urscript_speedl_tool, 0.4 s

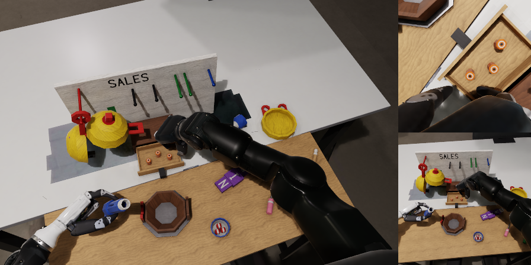R -73 815 413, -5 98 -19, -83 7 55, 30, tips -31 84 170, -32 136 177, -32 98 117, -52 101 114, -69 103 109. L -197 759 232, 94 32 14, -6 -24 97, 26, tips -7 88 173, -7 136 184, 6 98 122, 25 101 123, 44 103 122. Camera 862, 0 87 50, 100 0 0

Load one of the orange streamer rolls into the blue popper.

speedl(in_tool([0.013, 0.011, 0.020, 0.06, 0.20, 0.30]), a=5) # right
rq_move(181) # right
set_thumb([0.000, 0.000, 0.000]) # right
set_index([0.000, 0.000, 0.000]) # right
set_middle([0.000, 0.000, 0.000]) # right
set_ring([0.000, 0.000, 0.000]) # right
set_little([0.000, 0.000, 0.000]) # right
speedl(in_tool([-0.005, 0.001, 0.002, 0.00, 0.00, 0.00]), a=5) # left
rq_move(255) # left
set_thumb([0.000, 0.000, 0.000]) # left
set_index([0.000, 0.000, 0.000]) # left
set_middle([0.000, 0.000, 0.000]) # left
set_ring([0.000, 0.000, 0.000]) # left
set_little([0.000, 0.000, 0.000]) # left
